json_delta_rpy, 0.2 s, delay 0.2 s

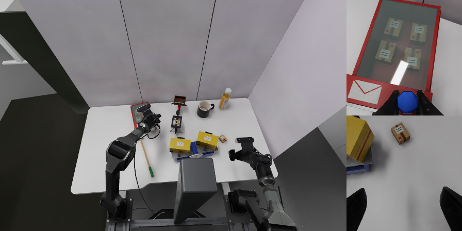R 212 -324 177, 52 2 -86, 3 -100 -1, 82. L 473 165 122, 53 22 -82, 42 -91 2, 17. Camera -127 34 1072, 55 -3 -84, -5 -100 0

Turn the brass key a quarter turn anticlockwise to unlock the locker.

{"right": {"grip": 0.83}, "left": {"position": {"x": 0.0, "y": -0.5, "z": -0.5}, "rotation": {"roll": 0.1, "pitch": 0.0, "yaw": 1.7}, "grip": 0.00}}
